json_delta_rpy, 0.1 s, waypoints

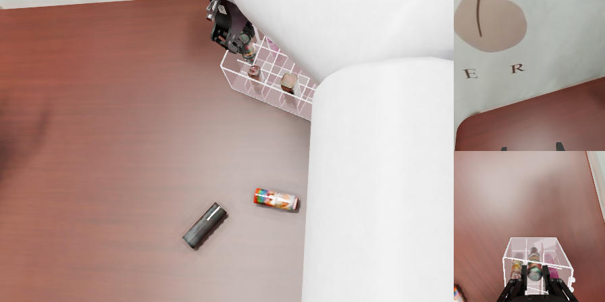R 538 -55 87, 0 0 -100, 91 -42 0, 21. L 471 325 166, 80 -20 -57, -27 -96 -4, 70. Camera 146 -203 707, 33 23 -92, 8 -97 -22

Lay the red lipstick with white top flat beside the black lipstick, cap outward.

{"right": {"position": {"x": 1.4, "y": 0.9, "z": 47.8}, "rotation": {"roll": 0.5, "pitch": -0.4, "yaw": 0.3}, "grip": 0.23}}
